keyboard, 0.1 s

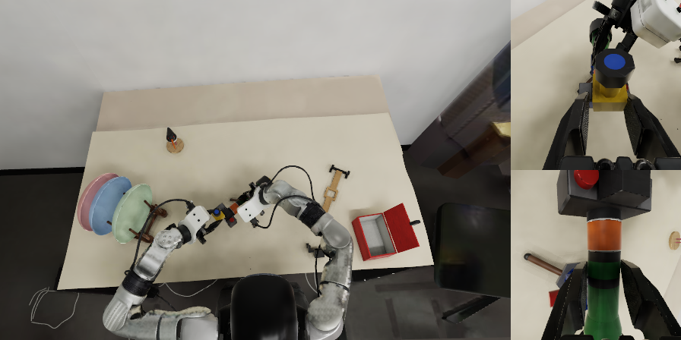R -25 914 319, -60 79 13, -55 -53 65, 30. L -101 855 253, 65 52 56, 64 3 -77, 28. Camera 1023, 1 90 43, 100 -1 0

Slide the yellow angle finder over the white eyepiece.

R> x30 L> f2 s1 x28
